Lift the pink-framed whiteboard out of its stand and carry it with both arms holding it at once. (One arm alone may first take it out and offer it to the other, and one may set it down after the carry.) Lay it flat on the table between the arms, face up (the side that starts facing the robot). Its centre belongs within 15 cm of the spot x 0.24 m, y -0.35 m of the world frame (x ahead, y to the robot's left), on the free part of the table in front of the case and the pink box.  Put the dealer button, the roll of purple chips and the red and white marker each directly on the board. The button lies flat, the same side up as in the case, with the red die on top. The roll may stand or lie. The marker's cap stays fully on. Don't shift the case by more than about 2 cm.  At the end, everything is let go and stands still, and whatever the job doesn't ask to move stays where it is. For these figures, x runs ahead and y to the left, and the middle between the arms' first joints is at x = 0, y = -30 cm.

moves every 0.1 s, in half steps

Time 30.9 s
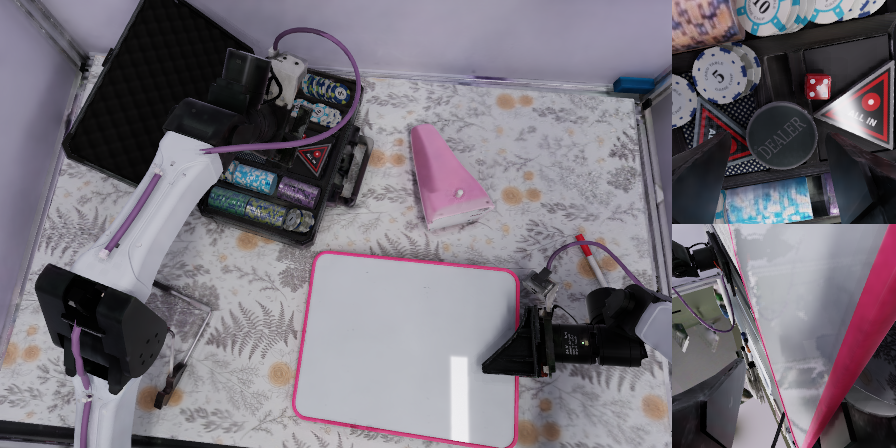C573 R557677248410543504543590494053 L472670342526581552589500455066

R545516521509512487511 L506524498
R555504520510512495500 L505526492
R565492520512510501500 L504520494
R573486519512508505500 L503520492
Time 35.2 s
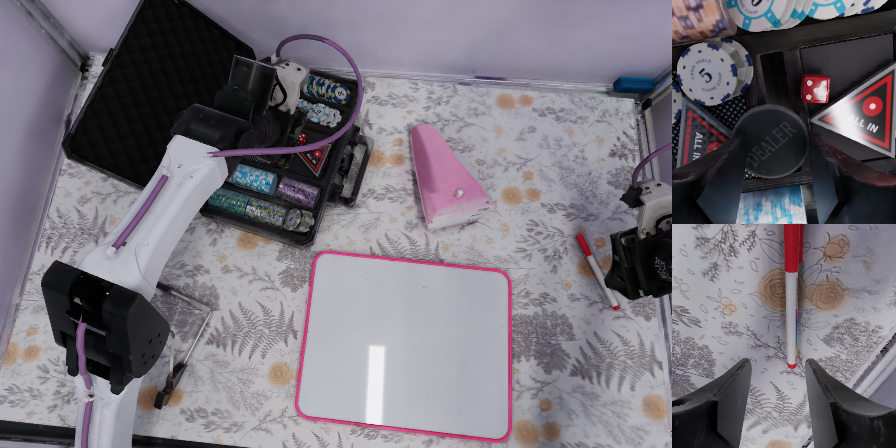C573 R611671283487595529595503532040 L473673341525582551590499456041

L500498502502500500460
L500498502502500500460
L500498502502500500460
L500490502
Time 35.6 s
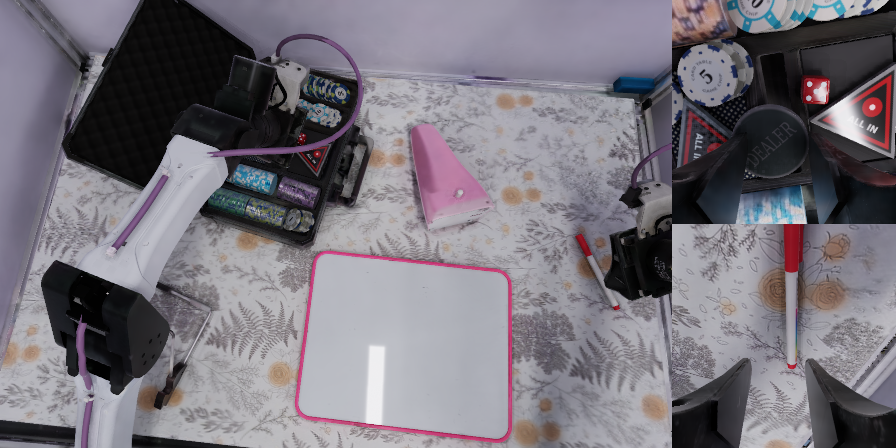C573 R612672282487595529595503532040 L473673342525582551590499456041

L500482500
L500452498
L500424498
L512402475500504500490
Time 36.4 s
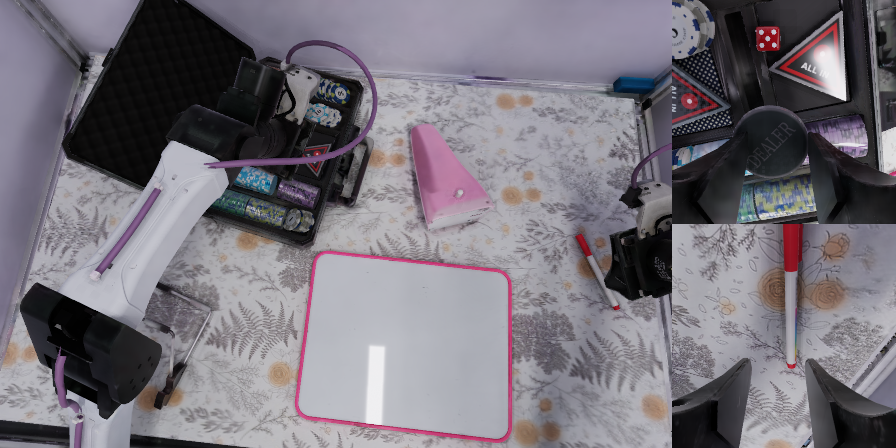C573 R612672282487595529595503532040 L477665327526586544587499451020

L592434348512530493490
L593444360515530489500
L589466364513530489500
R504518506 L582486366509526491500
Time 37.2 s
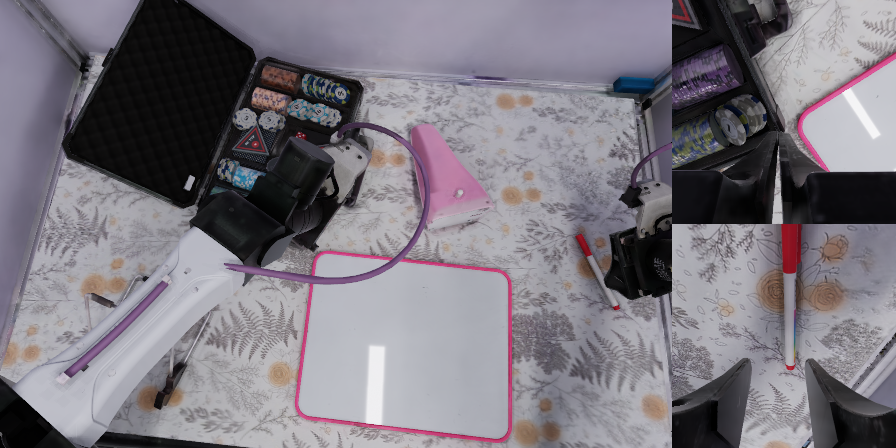C573 R612672283487595529595503532040 L491661303535584542577500436000

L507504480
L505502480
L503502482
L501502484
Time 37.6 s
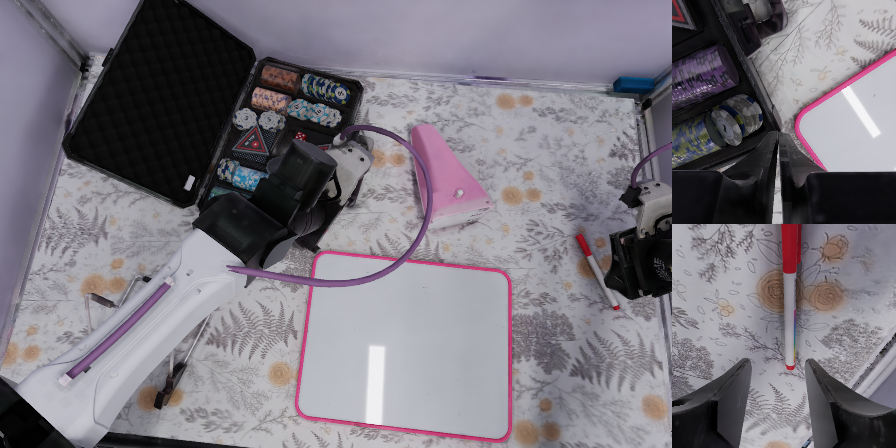C573 R612672283487595529595503532040 L492661302535584542576500435000

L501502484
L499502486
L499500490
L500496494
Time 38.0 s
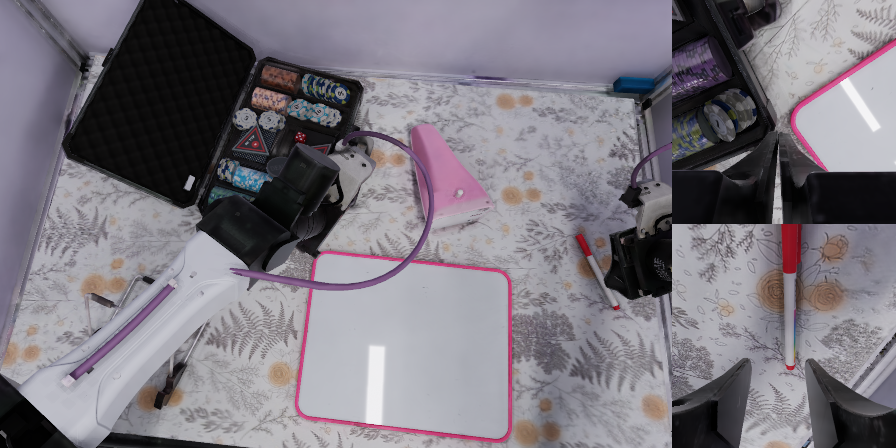C573 R612672283487595529595503532040 L491662300534585540576500435000

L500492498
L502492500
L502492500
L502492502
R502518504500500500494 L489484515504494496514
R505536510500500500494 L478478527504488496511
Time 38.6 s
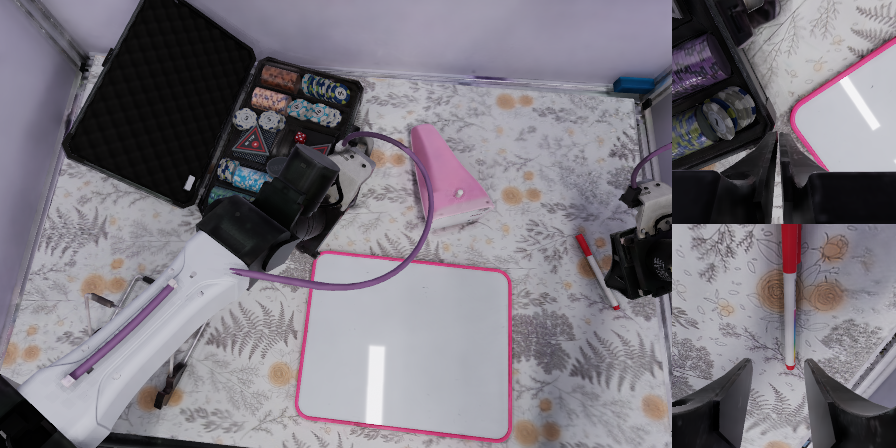C573 R612672283487595529595503532037 L491662300534585539576500435006

R507560516500498500495 L446466562506472494538
R511582521 L420456591508456493527
R509586519 L399454619511444491540
R507578514 L398462631513440491526
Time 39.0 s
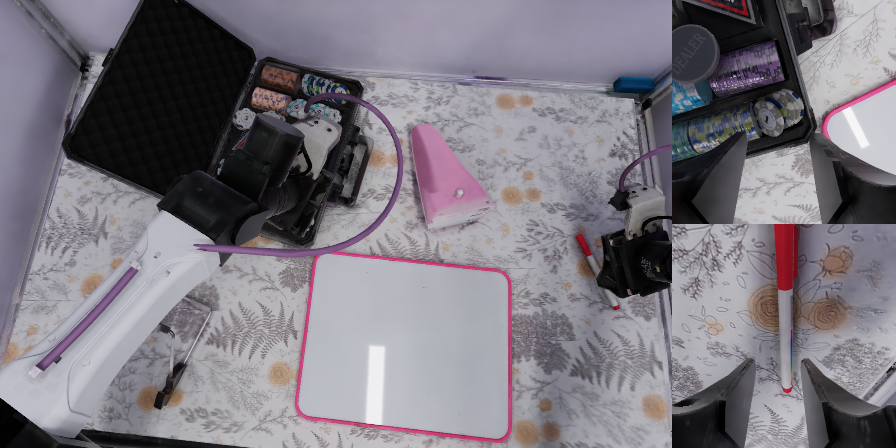C573 R612680284487595528595504532034 L481655311531582548585499448051

R505554512 L427492611508452495526
R507536514 L456518595502464500511
R507530514 L484536567498478502505
R505530508 L495540546494486504500
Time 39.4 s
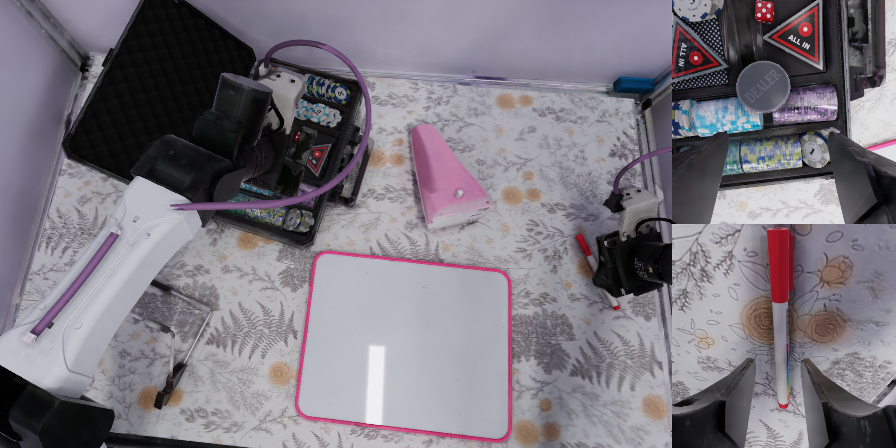C573 R613683285488595530595502532034 L475653323525580555592498461069

R502530504 L490530531496488504500
R500530502 L490518527498490502500
R500528502 L487516523500490502500
R500528502 L487516523500490502500
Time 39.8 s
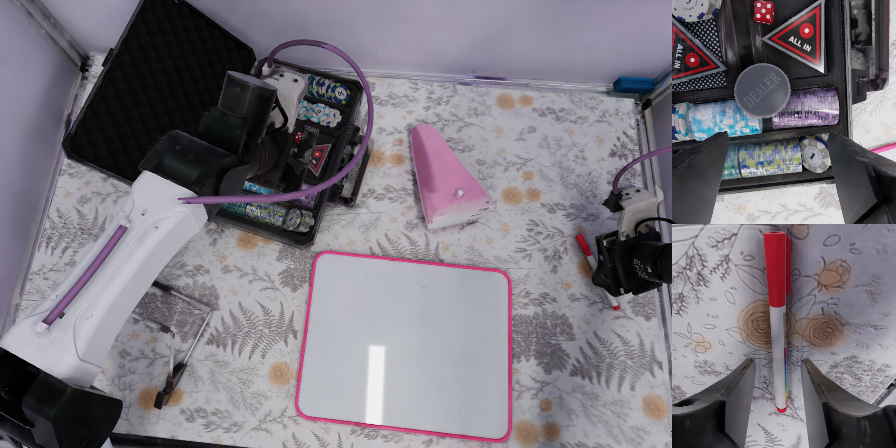C573 R613683285488595530595502532034 L475655323525581553592498461069

R500524500 L487516523500490502500
R500514500 L487516523500490502500
R500506502 L489516519500492502500
R500506502 L493514512500494502500
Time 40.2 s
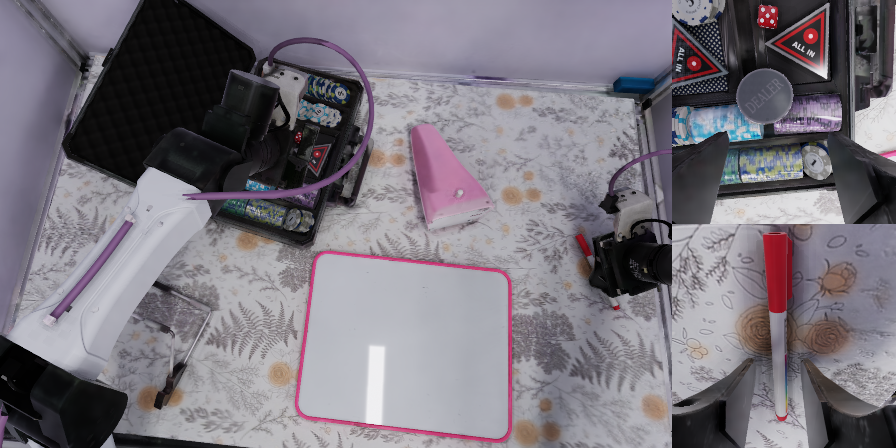C573 R613686285487595529595503532034 L475657325523581554593498463069

R500506502 L493506508
R500506502 L496498506
R500506502 L500494506
R500506502 L502494504
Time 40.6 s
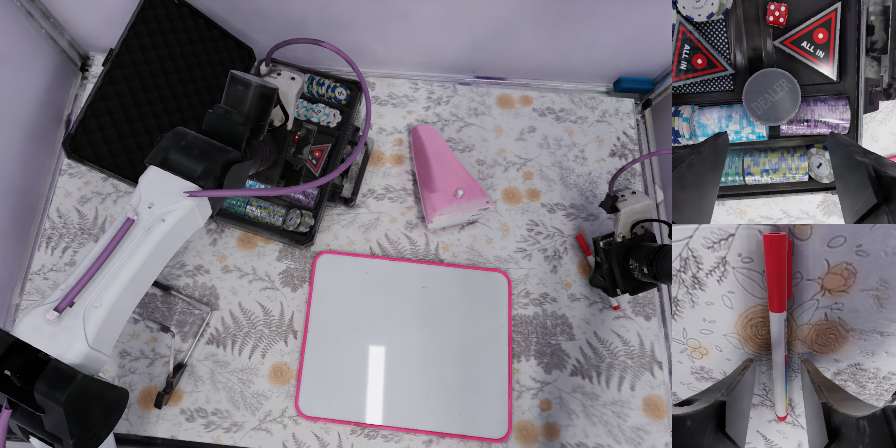C573 R613686285487595529595503532034 L474657326521582554594499465069

R500506502 L504494504
R500506502 L502498502
R500506502
R500506502
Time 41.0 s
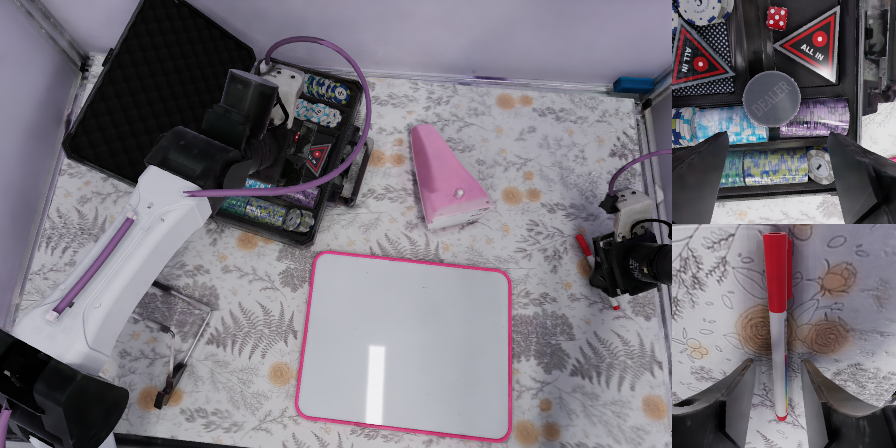C573 R613686285487595529595503532034 L474657326522581554594499465069

R500506502
R500506502
R500506502
R500506502
R500508502
R500510502
R500512502
R500512502
R500512502
R502512502
R502512502
R500512502
R500512502
R500512502500500500494
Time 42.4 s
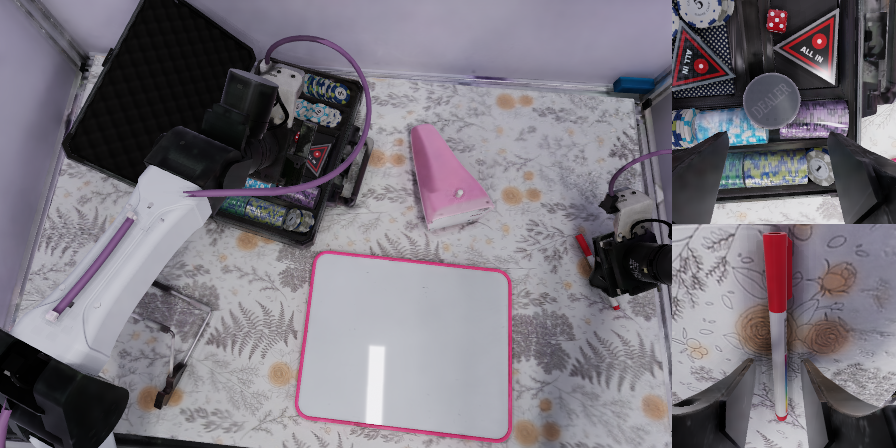C573 R613686285488595529595503532034 L474657326522581555594499465069

R500512502500500500494
R500512502500500500495
R498512498
R498512496
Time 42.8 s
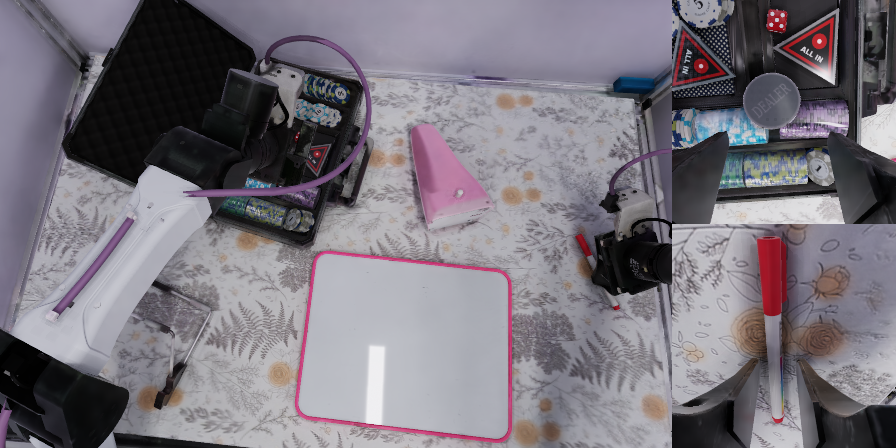C573 R614686286488595530595501532028 L474657326522581555594499465069

R496512496
R496512496498500502472
R496512496498500502472
R493512492496500504483
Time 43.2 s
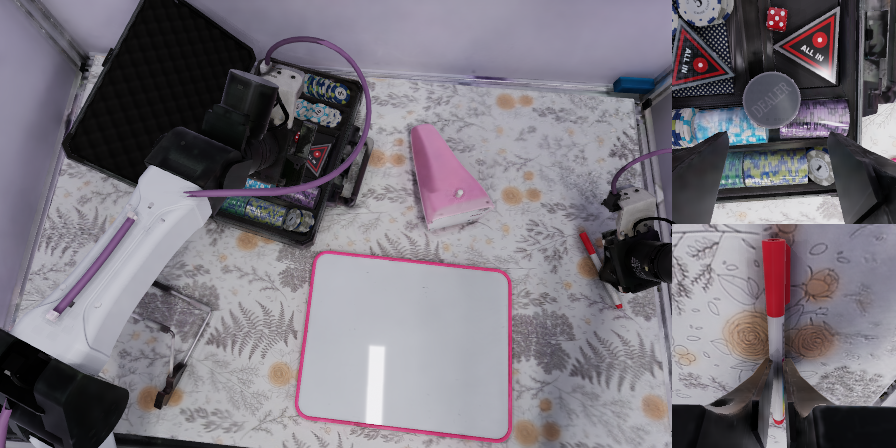C573 R615686286490594532595500532009 L474657326522581555594499465069

R489512489494500504492
R489512489494500504492
R489512489494500504492
R487500487494500504492 L505514510496504498500
R485486487494500504492 L507532522490506499500
R460454475494500504492 L512556533486510497500
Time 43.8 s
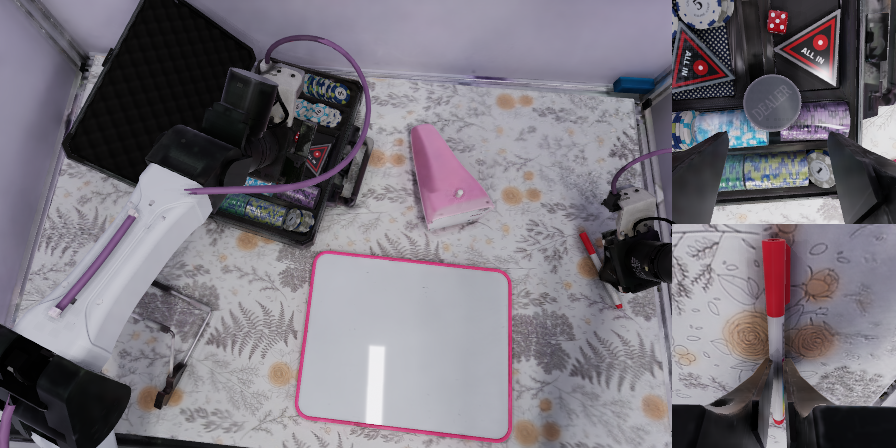C573 R615686286490594532595500532009 L474658328522581554594498465069

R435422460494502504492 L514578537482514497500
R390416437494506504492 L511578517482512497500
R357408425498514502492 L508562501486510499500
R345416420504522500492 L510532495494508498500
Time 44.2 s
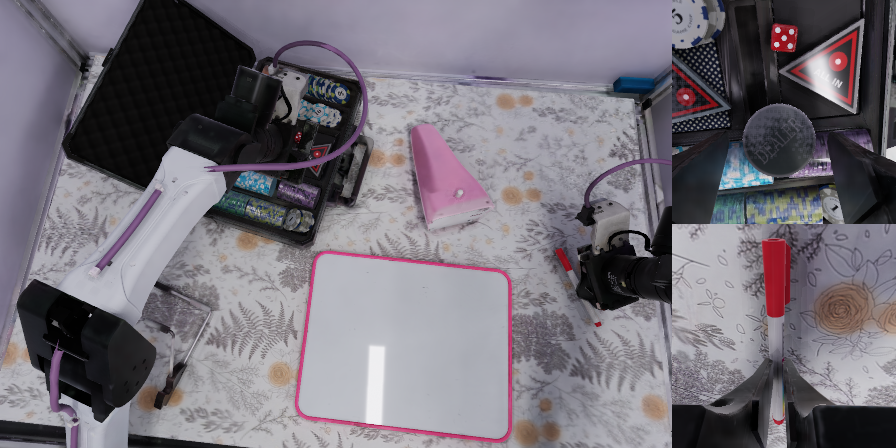C573 R598681277487596526594504533009 L474669332524585548593495463069

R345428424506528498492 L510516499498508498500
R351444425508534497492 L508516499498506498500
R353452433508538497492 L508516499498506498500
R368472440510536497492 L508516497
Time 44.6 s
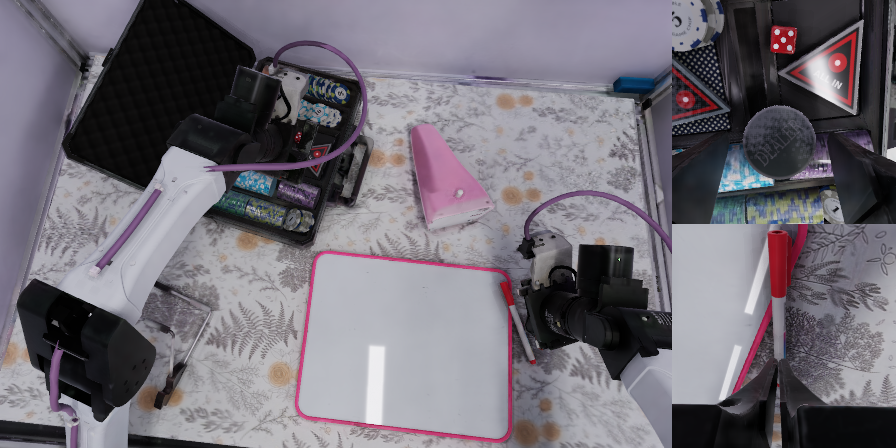C573 R575677264489596525596504529003 L474669332524584548592495462069

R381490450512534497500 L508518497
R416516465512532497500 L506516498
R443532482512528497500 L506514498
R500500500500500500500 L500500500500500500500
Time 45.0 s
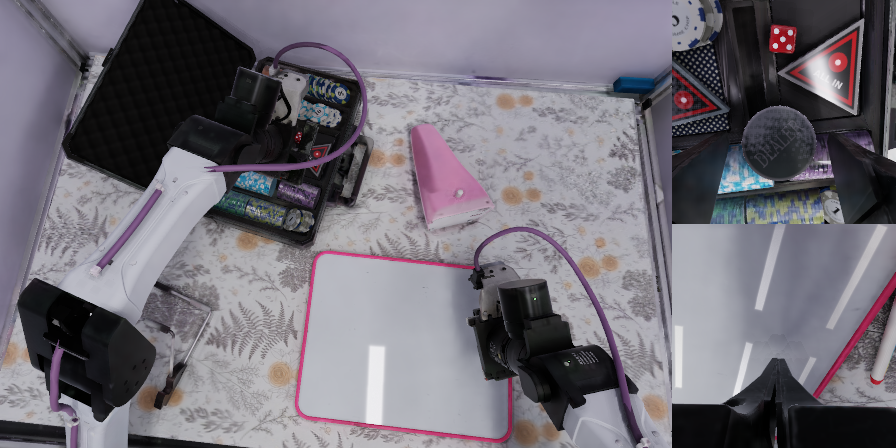C573 R558681253492597524597503523000 L474670332525585547592495462069

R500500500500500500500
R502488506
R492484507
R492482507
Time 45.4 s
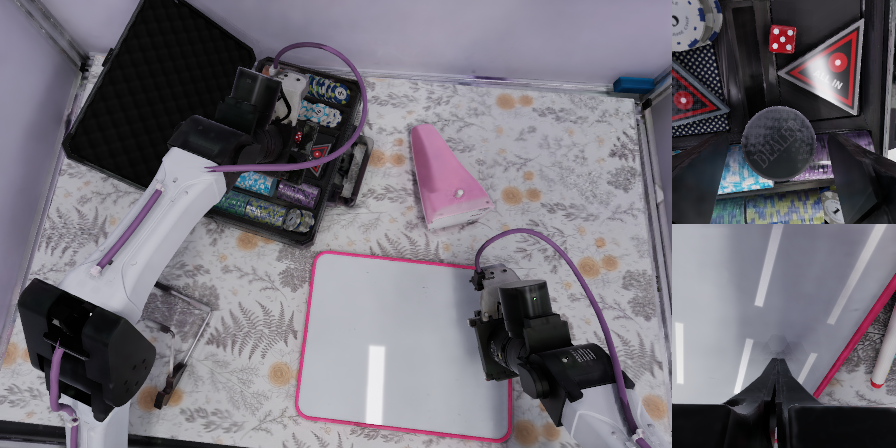C573 R559684252492597521598503522000 L475670332525584547592495462069

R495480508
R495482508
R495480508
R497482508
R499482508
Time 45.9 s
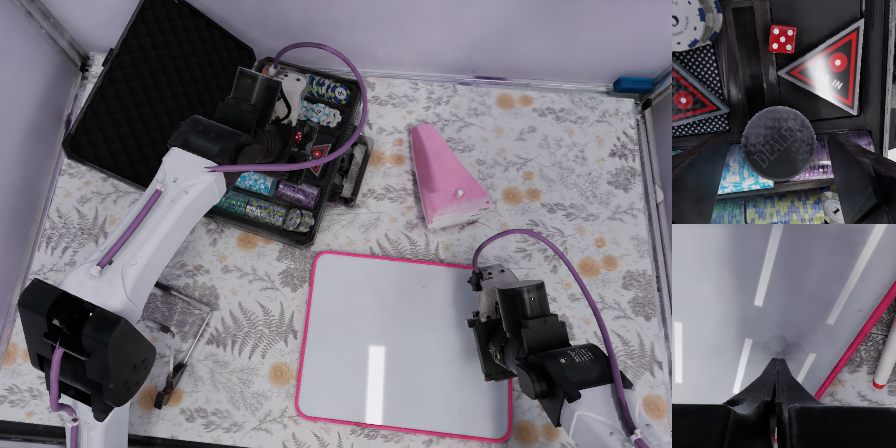C573 R558684252492597521597503523000 L475670332525584547592495462069

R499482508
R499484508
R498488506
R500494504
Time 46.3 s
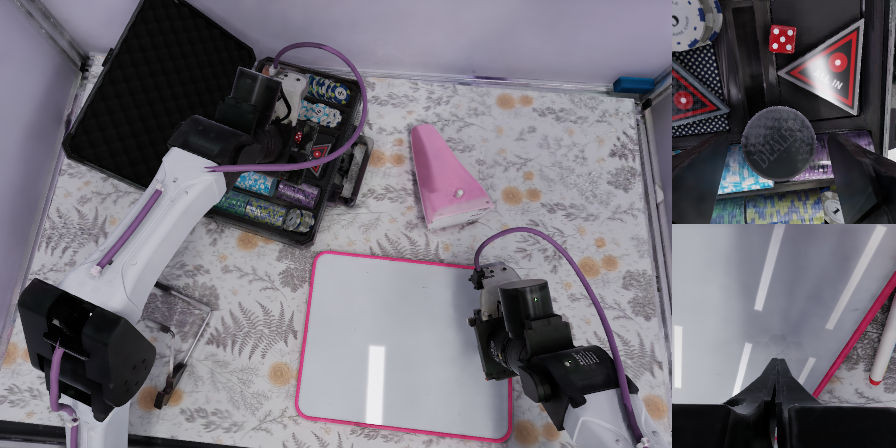C573 R558682253492597524597503523000 L475670332525584547592495462069

hold
hold
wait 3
R502490502 L502502498
R502478502 L504504498
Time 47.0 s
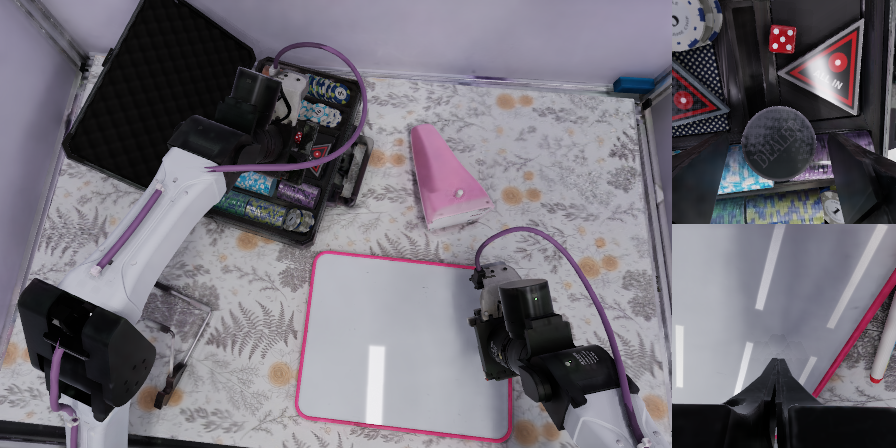C573 R558681253492597523597503522000 L475670332525584547592495462069

R514454507502500500514 L506510496496502500500
R527434510504500500507 L508514493
R557446520508496499521 L508518493496504502500
R586466529512492499513 L508520493496504502500
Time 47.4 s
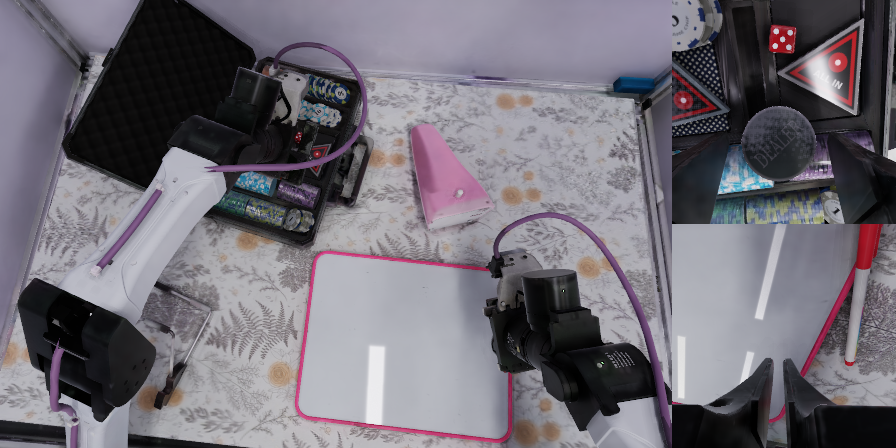C573 R562672257492595529598502520015 L475670332525584547592495462069

R590496524508488497518 L508522493496504502500
R578510521506486500507 L508524493496504502500
R549512521504482500500 L508524493496504502500
R531514522504482502500 L508524493496504502500
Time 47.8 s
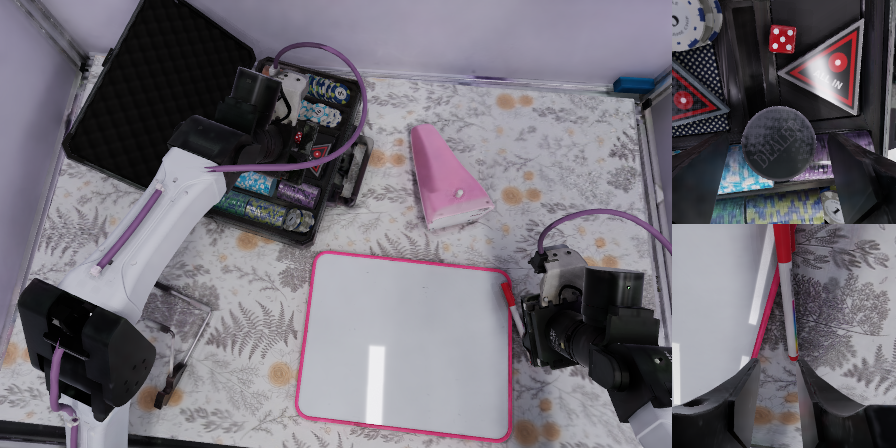C573 R575671258494595530598500520028 L475670332525584547592495462069

R513512521504484502500 L508524493496504502500
R505510518504488502500 L508522493496504502500
R501506516504490502500 L508522493
R501508514504492502500 L508516495
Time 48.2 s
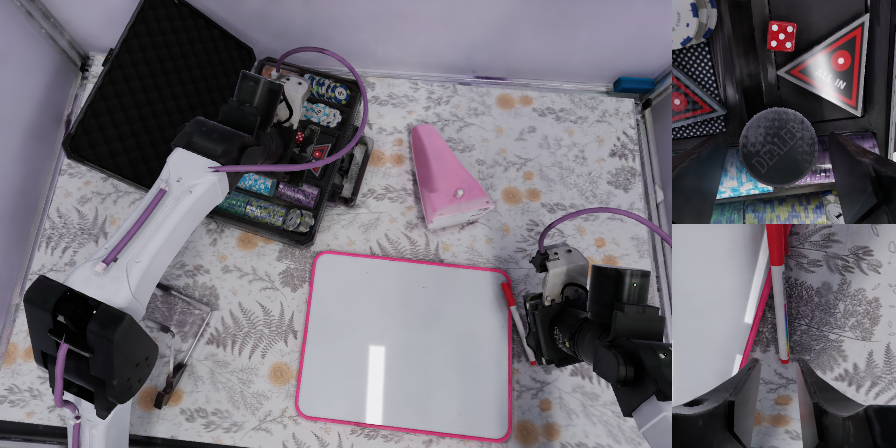C573 R576672259493595530597500523028 L475673331524586546592495461069

R501508514504494502500 L508506497
R501508514504494502500 L506498500
R501508512 L502494502
R501506508 L500494502
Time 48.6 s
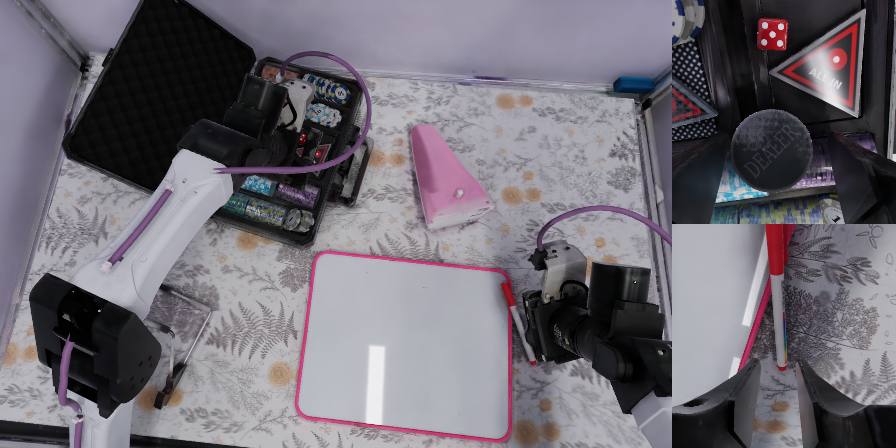C573 R576673261491594532597500525028 L475674331524586545592495460069

R500502504 L500494502
L500494502
L500494502
L500494502
L500494502
L500494502
L498494502
L500494502
L498496502
L498494502
